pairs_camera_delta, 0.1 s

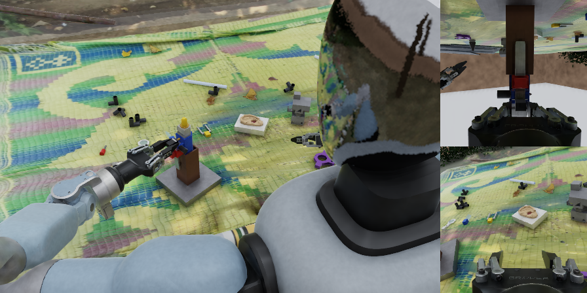R 230 -22 1168, -54 -2 84, 84 -9 54, 62. L -123 -8 1072, 70 -47 53, -71 -47 52, 24. Camera 883, 0 -75 -66

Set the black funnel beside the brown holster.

R: position x=+22 y=-3 z=+10 rotation rx=-0.3 ry=+2.4 rz=-1.3 grip=+1 | L: position x=+0 y=+0 z=+0 rotation rx=+0.0 ry=+0.1 rz=+0.0 grip=+1
